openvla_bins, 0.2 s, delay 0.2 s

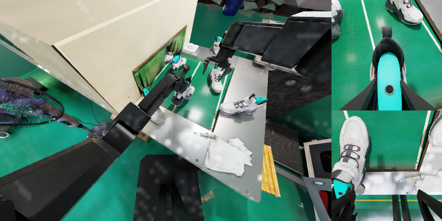R 264 -199 527, -13 65 75, 85 46 -25, 91. L 110 -158 586, 50 -13 85, 72 60 -33, 32. Base. Camera 616, 0 -49 -87

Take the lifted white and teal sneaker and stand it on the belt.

147 129 129 153 119 95 236 116 96 148 130 120 110 36 128 128 128
